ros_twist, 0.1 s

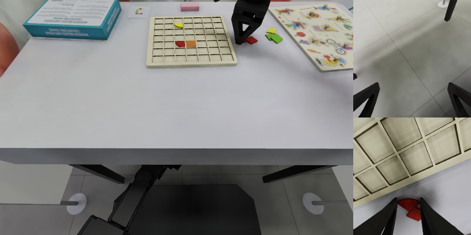R 616 -150 13, -1 -1 -100, 90 -44 -1, 33. L 445 44 -377, 68 -37 -63, -56 -82 -12, 99. Base. Camera 217 26 274, 49 0 -87, -1 -100 -1

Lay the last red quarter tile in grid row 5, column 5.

right_twist: {linear: {x: 0.002, y: -0.012, z: 0.079}, angular: {x: -0.03, y: -0.01, z: -0.01}}
right_gripper: {position: 0.027}
left_twist: {linear: {x: 0.000, y: 0.000, z: 0.000}, angular: {x: 0.00, y: 0.00, z: 0.00}}
left_gripper: {position: 0.099}
cmd_vel: {linear: {x: 0.000, y: 0.000}, angular: {z: 0.00}}
